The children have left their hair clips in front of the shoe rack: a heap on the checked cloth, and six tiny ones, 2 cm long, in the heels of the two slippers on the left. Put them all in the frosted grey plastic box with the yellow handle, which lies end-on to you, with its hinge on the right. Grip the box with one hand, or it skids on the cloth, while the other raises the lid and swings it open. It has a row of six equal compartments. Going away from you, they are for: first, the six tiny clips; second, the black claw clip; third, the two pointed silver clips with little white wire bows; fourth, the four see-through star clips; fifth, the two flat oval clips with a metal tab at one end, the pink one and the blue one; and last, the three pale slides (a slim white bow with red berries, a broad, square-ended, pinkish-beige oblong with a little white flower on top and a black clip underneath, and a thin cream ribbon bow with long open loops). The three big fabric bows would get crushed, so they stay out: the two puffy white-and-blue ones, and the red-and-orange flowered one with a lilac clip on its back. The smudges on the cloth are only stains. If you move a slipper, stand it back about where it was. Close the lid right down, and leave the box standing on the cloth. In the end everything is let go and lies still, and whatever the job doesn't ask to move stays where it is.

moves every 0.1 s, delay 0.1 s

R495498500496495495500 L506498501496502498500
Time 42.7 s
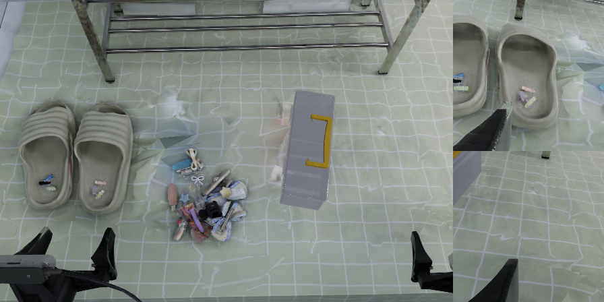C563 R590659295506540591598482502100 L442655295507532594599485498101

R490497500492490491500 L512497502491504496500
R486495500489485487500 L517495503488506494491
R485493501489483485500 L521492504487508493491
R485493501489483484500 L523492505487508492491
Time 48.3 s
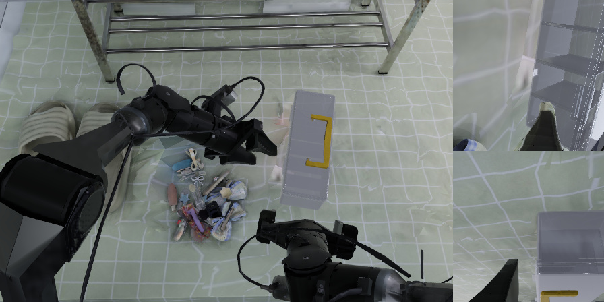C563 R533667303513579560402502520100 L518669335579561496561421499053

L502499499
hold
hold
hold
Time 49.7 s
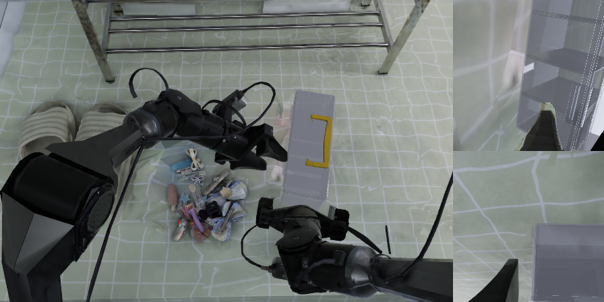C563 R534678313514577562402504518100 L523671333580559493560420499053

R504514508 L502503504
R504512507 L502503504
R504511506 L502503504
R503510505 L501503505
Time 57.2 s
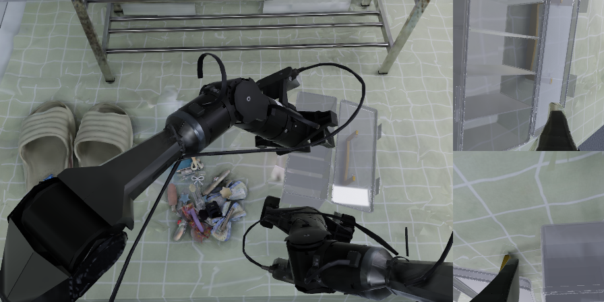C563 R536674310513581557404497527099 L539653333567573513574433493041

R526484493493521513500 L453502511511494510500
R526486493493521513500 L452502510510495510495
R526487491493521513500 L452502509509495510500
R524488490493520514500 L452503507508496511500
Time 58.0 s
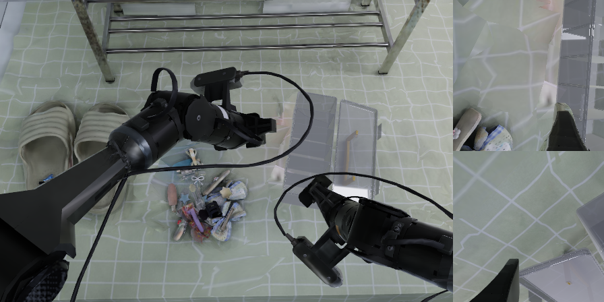C563 R547664305506591541429475566099 L510656337547583531588455488035

R521489489494521514500 L452507502501499512500
R522489489494521514493 L452508498498500512495
R522489490495521514493 L452510496496500512495
R523490490495522514491 L452510494494500512500
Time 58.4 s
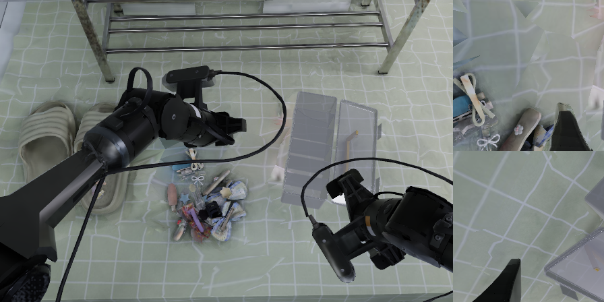C563 R553660303499593536450468581095 L496658339536587534593465489032

R523490489496522514494 L452510492493499512500
R523491489496523513490 L452510490491499512500
R524491488496523513492 L452509489490499512500
R525493488496524512487 L452508487489499512500
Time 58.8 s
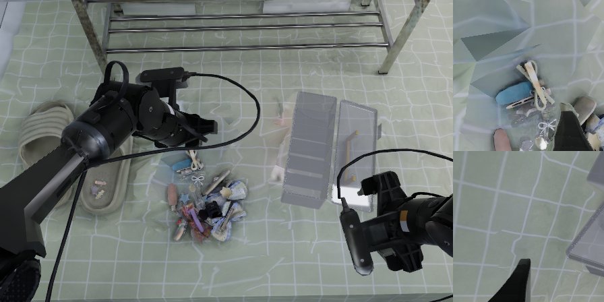C563 R560656300493594533475466591083 L482661339525593528597476492030

R525493488497524512491 L452506486489499511500
R525495487497524511485 L453504486489499510500
R525496487497524511489 L453502485490499510500
R525497486497525511485 L454501484490499509500
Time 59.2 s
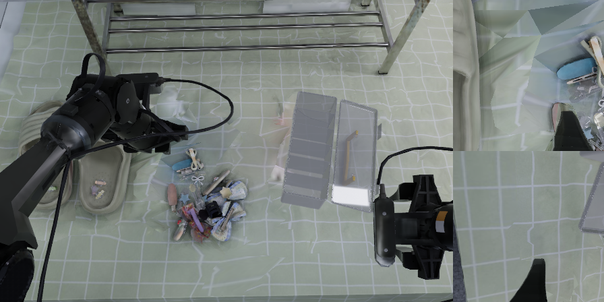C563 R567654298489594534503467594066 L468664335514597518599486496030

R524497485498525510489 L454501483489498509500
R521498484498525510485 L455504482489498508500
R520498483498525510487 L456506482489498508500
R516499484499523510485 L461511484491499506500
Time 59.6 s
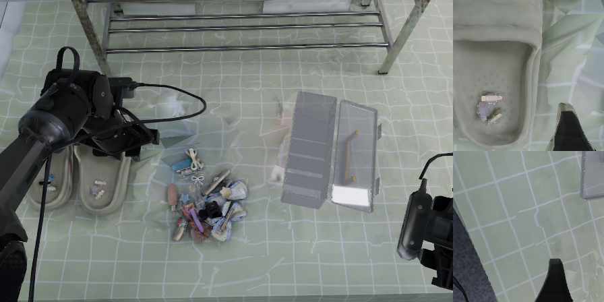C563 R575652294489593536532469590046 L454664332505599509600495499030

R512499485499520509487 L466515484491499504500
R509500487500517508492 L472518485492500503500
R505500491500511506500 L482515487493500502500
R502502494499506504500 L486514489495500501500
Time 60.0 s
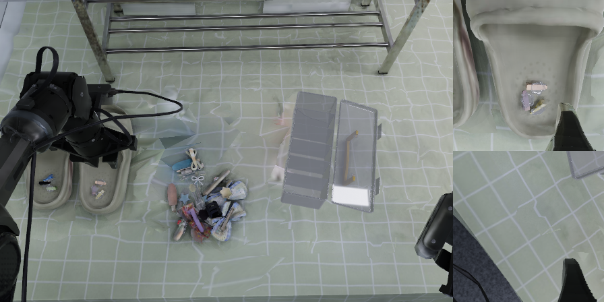C563 R579651290489591539552472581031 L444667329501600503600499500030

R500502496499503502500 L488513490495500501500
R500502496 L487514492496500500500
R500502496 L489513493497500500500
R500502496 L490512494
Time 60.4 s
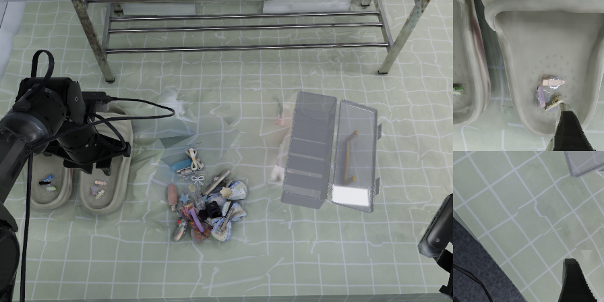C563 R579651290488591539555473579031 L441670327500600500600500500030

R500501497 L491511494
L491511494497499500500
L491511494497499500500
L494509494497499500500
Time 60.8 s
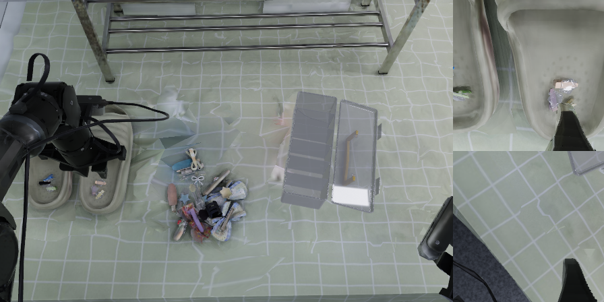C563 R579651289488591539555474579031 L439672327500600500600500499030

L496507495
L497505495
L497505495
L497504495
L497504495
L498504496
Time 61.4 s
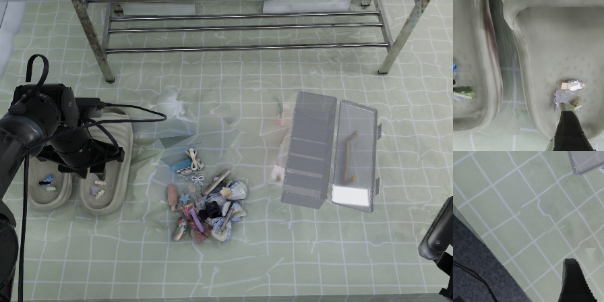C563 R579651289488591539556474579030 L438673326500600499600500500030

L499503497
L500501498
hold
hold
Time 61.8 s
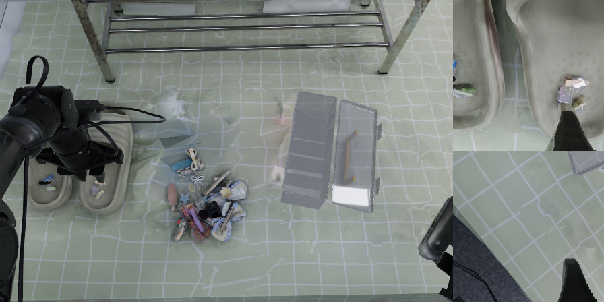C563 R579651289488591539556474579030 L437674325500600497600500500030

hold
L500502501
L500505503
L499507505
L499508506
L500507507
L500507508
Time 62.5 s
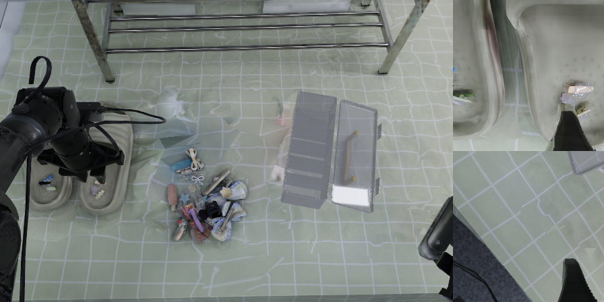C563 R579651289488591539556474579030 L437677326500600496600500500030

L500505507
L500505506
L500505505
L501506504
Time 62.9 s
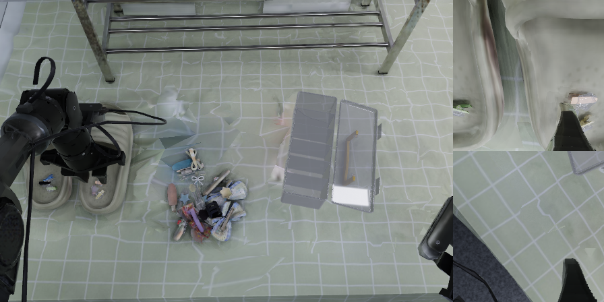C563 R579651289488591539556474579030 L437679327500600496600500500030

L501508503
L501509502
L501510502
L501508501
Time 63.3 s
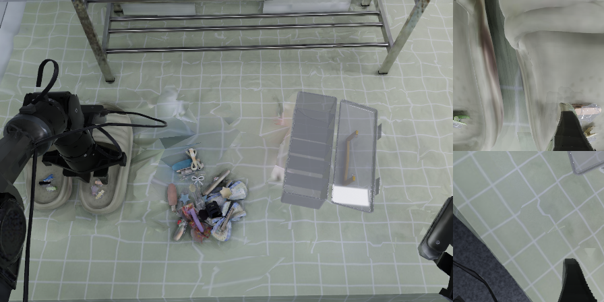C563 R579651289488591539556474579030 L437681327500600497600500500030

L501507501
L501507501
L501506501
L501504501
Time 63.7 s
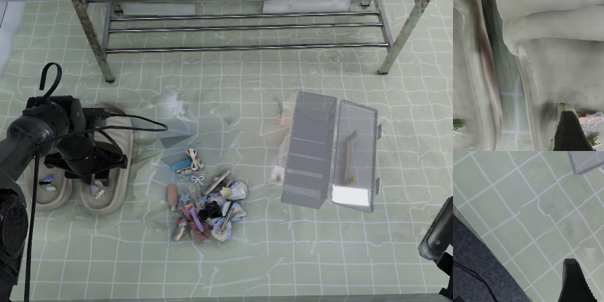C563 R579651289488591539556474579030 L437684327500600497600500500030

L501502501
L501501501
L502501501500500500495
L501501501500500500495
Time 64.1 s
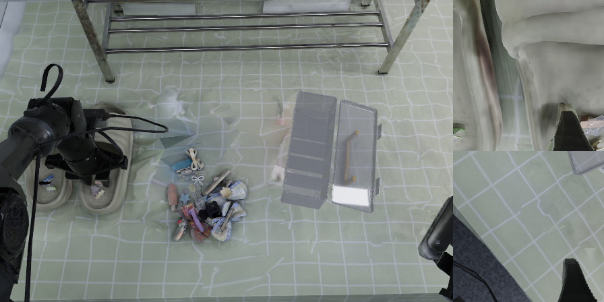C563 R579651289488591539556474579030 L437684327500600497600500500029

L501500501500500500492
L501500501501500500492
L501500501500500500492
L501500501500500500492
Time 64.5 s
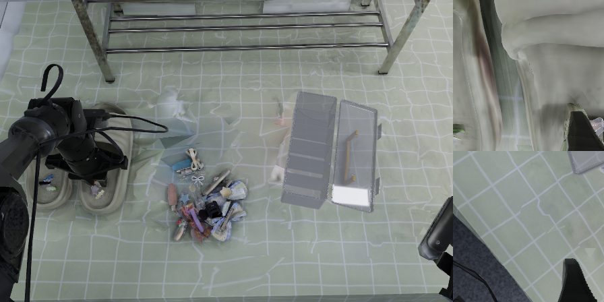C563 R579651289488591539556474579030 L437685328500600497600500500019

L501500500500500500493
L500500500500500500493
L500500500500500500495
L500500500500500500495
